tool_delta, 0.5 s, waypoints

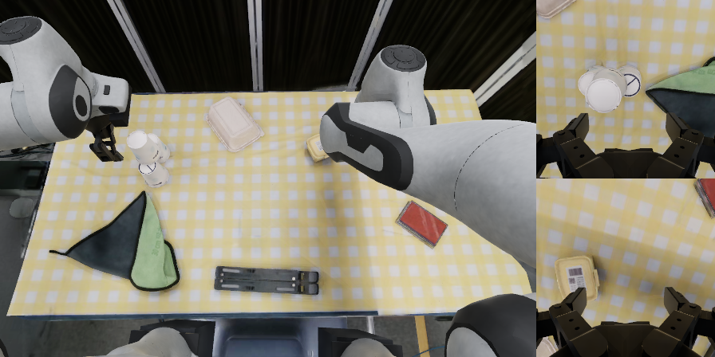R 214 717 358, 1 100 -1, 29 -1 -96, 85. L -354 657 357, 0 100 0, 7 0 -100, 85. Camera 879, 0 93 37, 100 0 0

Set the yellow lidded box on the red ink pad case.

R506405571500499484500 L477558487500500500501
